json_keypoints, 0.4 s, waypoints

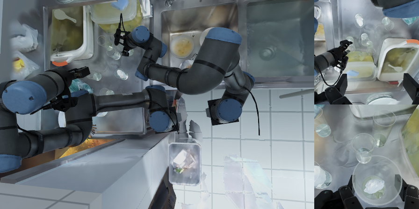R 490 339 537, 23 57 -79, 94 -34 2, 65. L 253 413 955, 45 12 -88, 0 99 14, 88. Camera 13 -7 1575, 8 19 -98, -16 -97 -20
{"right": {"points": [462.9, 270.0, 631.1, 450.5, 353.6, 535.8, 530.5, 324.4, 537.9]}, "left": {"points": [198.5, 398.3, 1060.5, 253.1, 466.4, 962.2, 253.0, 359.9, 947.2]}}

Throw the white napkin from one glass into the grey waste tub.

{"right": {"points": [378.9, 245.1, 702.1, 393.6, 303.8, 596.1, 435.6, 290.3, 603.9]}, "left": {"points": [198.3, 398.3, 1060.4, 253.2, 466.5, 962.3, 252.9, 360.0, 947.1]}}
